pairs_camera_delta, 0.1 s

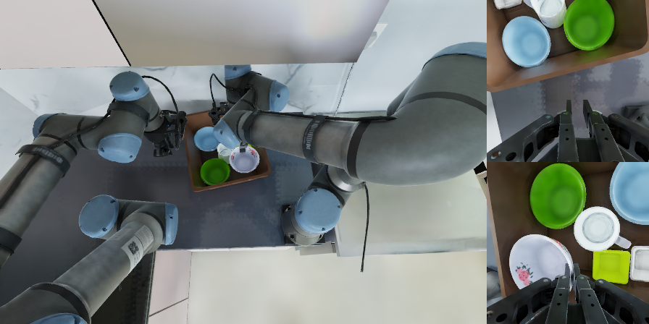R -4 -50 883, 4 68 73, -15 -72 68, 6. L -251 -44 814, 2 41 91, -1 91 -41, 19. Camera 890, -2 -40 -91

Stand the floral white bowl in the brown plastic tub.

R: position x=+1 y=+12 z=+27 rotation rx=+0.1 ry=-0.1 rz=+0.7 grip=-6 | L: position x=+0 y=+0 z=+0
